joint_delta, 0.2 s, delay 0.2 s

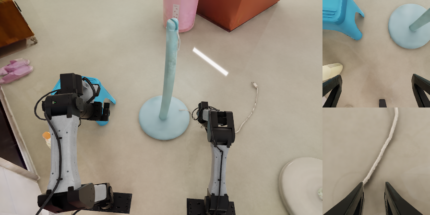R joints 1 144 90 -30 34 72, 454 -314 27, 11 -56 -82, -96 -28 6, 29. L joints 12 77 99 -84 6 10, 277 272 434, 47 -1 -88, 0 -100 1, 98. Camera -101 -10 1056, 56 3 -83, 7 -100 1

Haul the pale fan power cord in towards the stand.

R459469488620508360501
